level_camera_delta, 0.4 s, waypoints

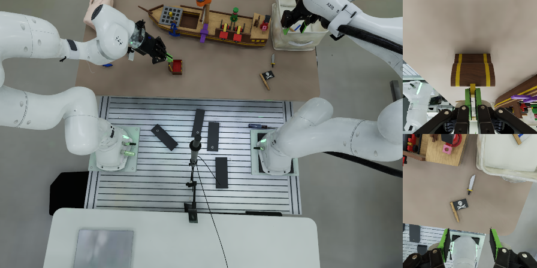R 371 750 617, 0 100 0, 99 0 15, 62. L -139 913 592, 61 79 -2, 3 0 100, 8. Camera 1003, 1 97 25, 100 -1 0

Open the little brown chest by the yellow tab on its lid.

R500500500500500500501 L495502501499500487492
